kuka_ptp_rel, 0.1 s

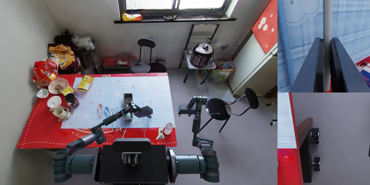R joints -70 74 101 -112 17 134 -3, 427 -416 124, 1 2 -100, -1 -100 -2, 80. L joints -123 -105 150 -69 -40 68 -60, 448 -118 49, -4 -58 -81, 2 -82 58, 4. Camera -90 -40 1320, 54 2 -84, 0 -100 -2

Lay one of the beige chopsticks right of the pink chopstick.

L: PTP_REL {A1 -0.83, A2 -1.57, A3 1.58, A4 2.88, A5 -0.05, A6 -2.32, A7 -0.58}
L: GRIP(2.2)
